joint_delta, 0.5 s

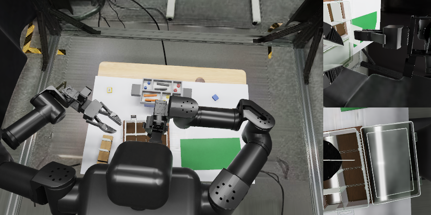R joints -74 -38 86 -128 13 2 88, 262 -13 131, -11 10 -99, 7 99 9, 0. L joints -51 72 -74 -106 57 -4 -78, 274 140 190, -47 -85 -24, -88 42 23, 34. Camera 11 -47 1252, 32 0 -95, 5 -100 1

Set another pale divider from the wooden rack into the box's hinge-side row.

R459539577579491401494499 L698468463784577083459486
